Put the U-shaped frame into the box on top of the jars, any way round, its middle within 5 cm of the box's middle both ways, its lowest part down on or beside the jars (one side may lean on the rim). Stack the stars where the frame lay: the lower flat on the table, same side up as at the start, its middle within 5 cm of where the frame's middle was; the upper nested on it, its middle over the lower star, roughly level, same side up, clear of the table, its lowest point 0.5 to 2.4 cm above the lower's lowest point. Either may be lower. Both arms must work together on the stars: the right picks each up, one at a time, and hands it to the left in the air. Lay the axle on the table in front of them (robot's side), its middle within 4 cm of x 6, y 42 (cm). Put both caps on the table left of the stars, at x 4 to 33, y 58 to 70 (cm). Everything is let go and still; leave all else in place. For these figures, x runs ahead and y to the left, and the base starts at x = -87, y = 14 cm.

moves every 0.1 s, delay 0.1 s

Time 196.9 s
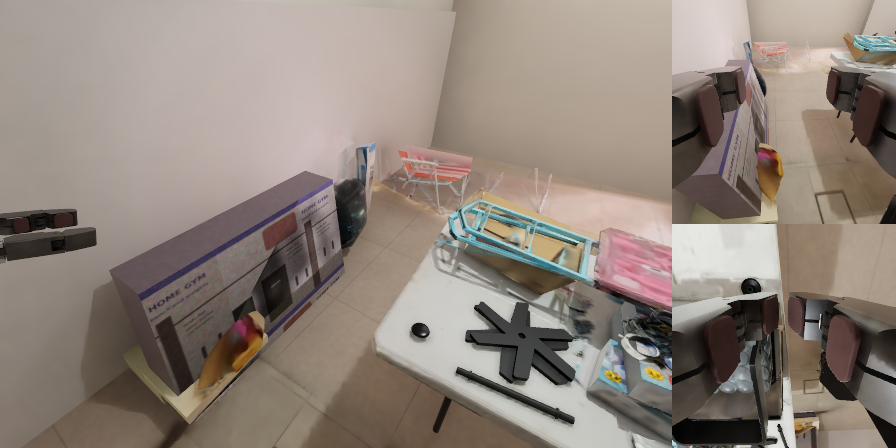C533 R721618242495600503435499424027e647487222 L367593390562529573576500435101e304559228 E500534

hold
hold
hold
R500501500500500500505
hold
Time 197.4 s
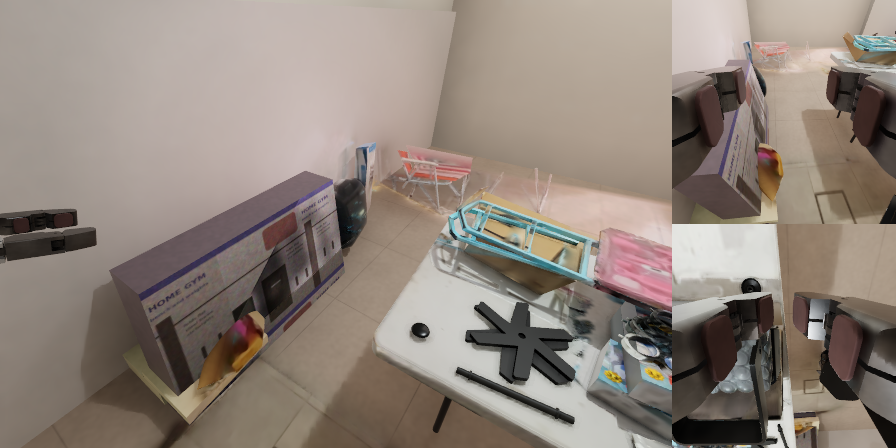C533 R721618242495600503435499424031e647487222 L367593390562529573576500435101e304559228 E500534

hold
hold
R500500500500500500505
hold
hold
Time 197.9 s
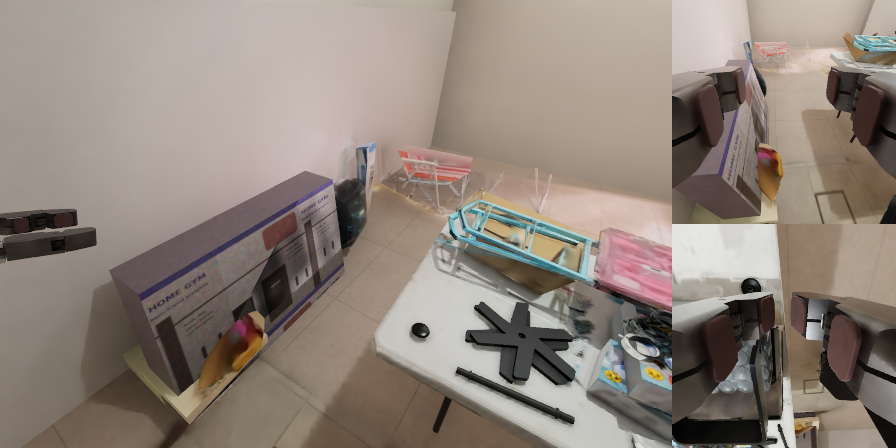C533 R721618242495600503435499424025e647487222 L367593390562529573576500435101e304559228 E500534

R500500500500500500505
R500500500500500500505
hold
hold
R500500500500500500505
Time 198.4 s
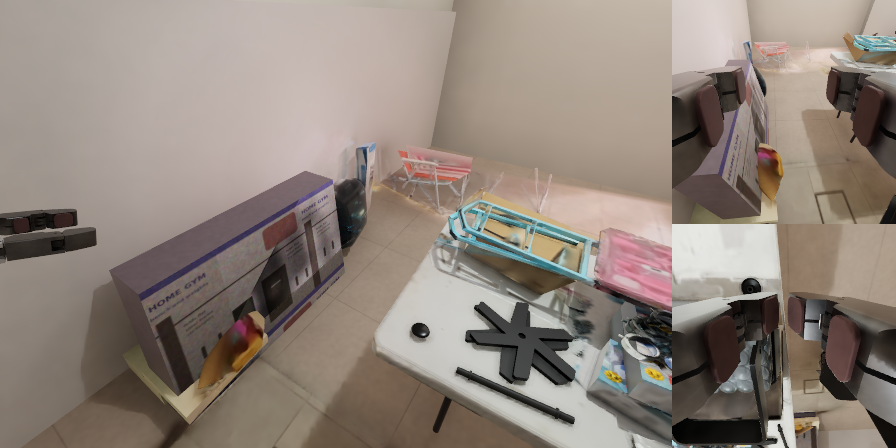C533 R721618242495600503435499424026e647487222 L367593390562529573576500435101e304559228 E500534

R500500500500500500505
hold
hold
R500500500500500500506
hold
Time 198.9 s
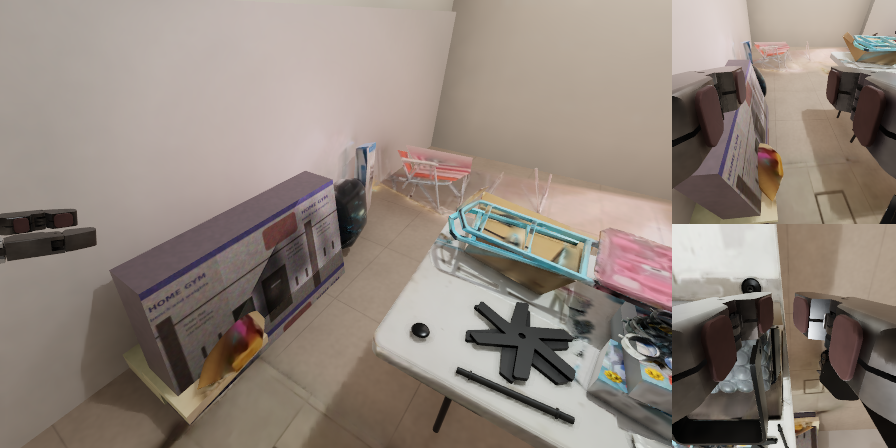C533 R721618242495600503435499424032e647487222 L367593390562529573576500435101e304559228 E500534

hold
hold
R500500500500500500506
hold
hold
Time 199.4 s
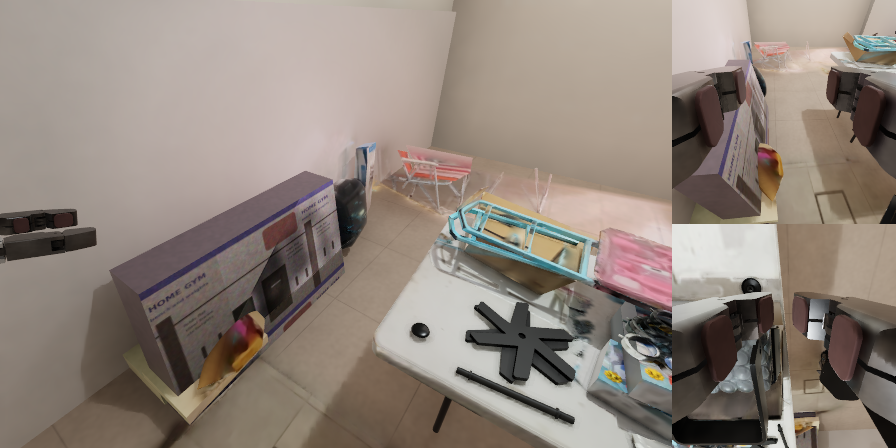C533 R721618242495600503435499424027e647487222 L367593390562529573576500435101e304559228 E500534

hold
R500500500500500500505
hold
hold
R500500500500500500505
